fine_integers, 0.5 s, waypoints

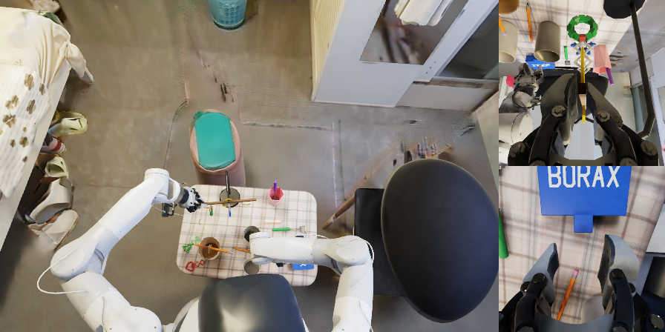R 316 -145 74, 9 -45 -89, -98 -17 -1, 44. L 455 198 246, 8 -50 -87, 99 15 0, 8. Camera 77 6 1433, 42 2 -91, 7 -100 2
31571,-14547,7405,21400,-17970,5243,4370,45456,19802,24602,17586,20537,-4729,757

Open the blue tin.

31233,-14574,6949,21143,-17865,5350,4450,45459,19818,24605,17586,20540,-4727,0
